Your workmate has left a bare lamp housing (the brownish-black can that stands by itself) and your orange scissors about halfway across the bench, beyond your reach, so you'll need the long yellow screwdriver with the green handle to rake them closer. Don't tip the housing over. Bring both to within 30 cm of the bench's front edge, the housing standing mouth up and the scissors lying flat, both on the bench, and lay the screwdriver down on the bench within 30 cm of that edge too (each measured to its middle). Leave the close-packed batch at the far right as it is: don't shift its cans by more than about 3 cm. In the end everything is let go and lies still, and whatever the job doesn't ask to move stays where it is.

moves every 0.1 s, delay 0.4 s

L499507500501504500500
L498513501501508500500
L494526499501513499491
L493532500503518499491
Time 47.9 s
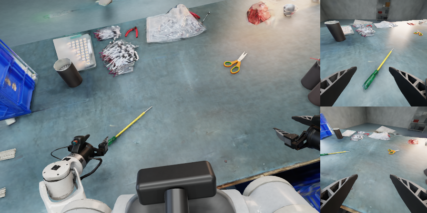C558 R592658326461559571588500548083e591660219 L418691334516557581598497483083e440679215

L490541499502521499487
L490542501503523499492
L491540501503521499490
L491537500502518498493
L494528500501513499493
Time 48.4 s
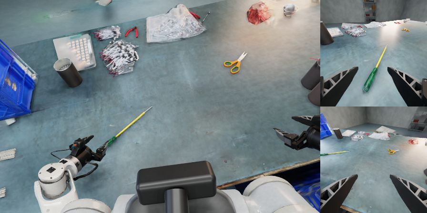C558 R592658326461559571588500548083e591660219 L416703335539552576590499455071e430677218

L495520500500509499500
L498510500500505499500e486494507
L498503501e491495501
hold
L500502499
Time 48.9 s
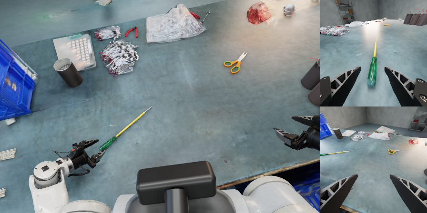C558 R592658326461559571588500548083e591660219 L414718335561549563572500430059e418675227

hold
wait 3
L505506504500501500489
L511512508500502500489
L513512511500502500486
L511511511500501500491e498501507
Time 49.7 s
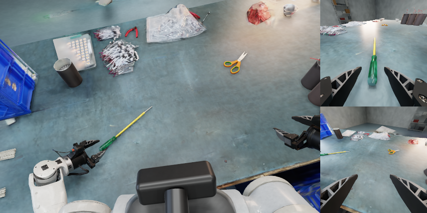C558 R592658326461559571588500548083e591660219 L413719335561548562571500430059e415674229

L506509508501500500490e497499504
L501508503501500500494
L499503501500500500463
L499500502500500500465
L500499501500500500478
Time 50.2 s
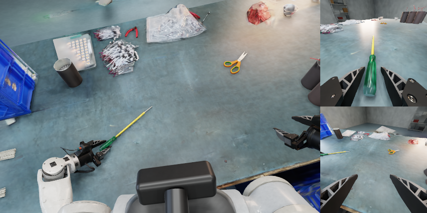C558 R592658326461559571588500548083e591660219 L418725339563549561570500428038e415675231

L500499501500500500478
L500499501500500500478
hold
hold
hold
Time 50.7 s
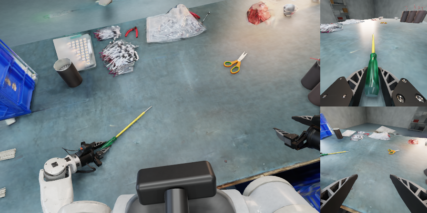C558 R592658326461559571588500548083e591660219 L418726339563549561570500428024e414675232

hold
L500486501
L501473502
L516467517505503507490
L531469530509506514490
L545470539511509517490
L548472543512509518490
L551473542512509518490
L551473540511509518490
L553472538511509517490
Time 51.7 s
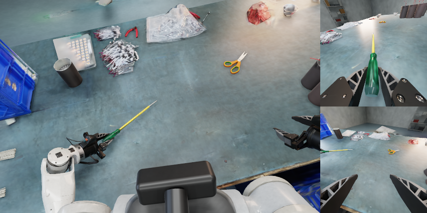C558 R592658326461559571588500548083e591660219 L426715347558554561565514425024e414675233

L554471538511509516490
L555472536510509516490
L554472536511508516490
L556473534511508516490
L556475531509508516490
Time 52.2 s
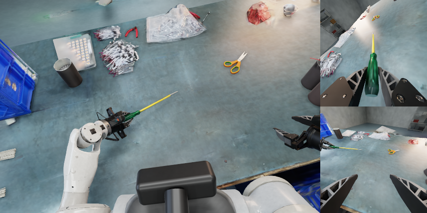C558 R592658326461559571588500548083e591660219 L453703370547561563539549422024e416676251

L557475530509508515490
L557475529509508515490
L558478527509507515490
L558478527509507515490
L559480525508507515490
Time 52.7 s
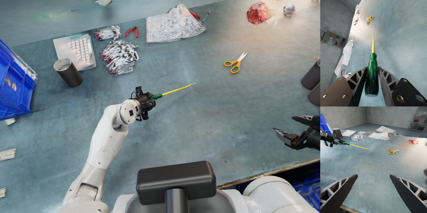C558 R592658326461559571588500548083e591660219 L481690387537563568510570430024e424673275

L559479525508507516490
L560482523508507516490
L559483522508507515490
L557485521508506515490
L555485520508506514490
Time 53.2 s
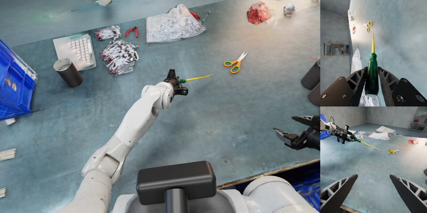C558 R592658326461559571588500548083e591660219 L511679400528561574480579442024e442663296

L543490515506504511490
L529494511504502508490
L511499507501501504490
L503499502
hold
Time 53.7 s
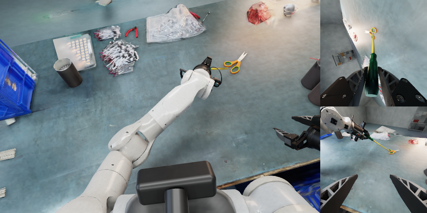C558 R592658326461559571588500548083e591660219 L540671410523557579455578457024e464648307

hold
hold
L508499504499500502490
L516498509497500504490
L517501509497500503490
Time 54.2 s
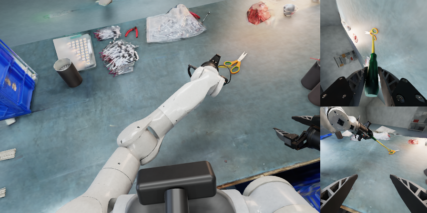C558 R592658326461559571588500548083e591660219 L543671412521557579451577458024e472643307

L509508508498499503490
L500516505
L495510506501499503490
L494501498498499504490
L492488493496498506490
L491483484493494506490
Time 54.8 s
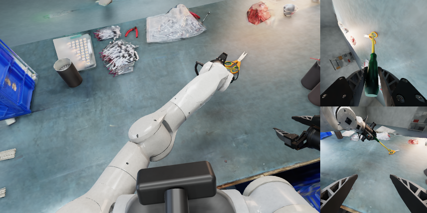C558 R592658326461559571588500548083e591660219 L550673414519561577448573455024e482631307

L490483478491491505490
L490483472490489503490
L488484469488487502490
L486486468488487501490
L486487468488487500490
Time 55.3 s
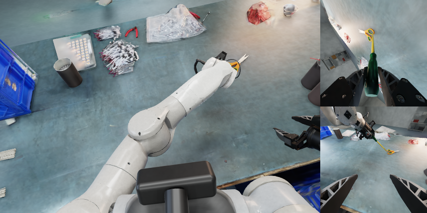C558 R592658326461559571588500548083e591660219 L546670410509568572447565446024e482626308

L486489468488487500490
L485489468487487499490e495478503
L485491468487488499490e491471504
L483491470488488500490
L484492471488488499490
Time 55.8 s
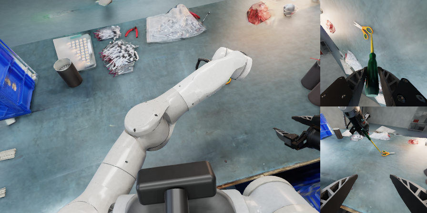C558 R592658326461559571588500548083e591660219 L538663394492582557461550422025e481618310

L482492472487488499490
L480494478487493499490
L480495483487497499477
L482497481488500499477
L485498478490502499477
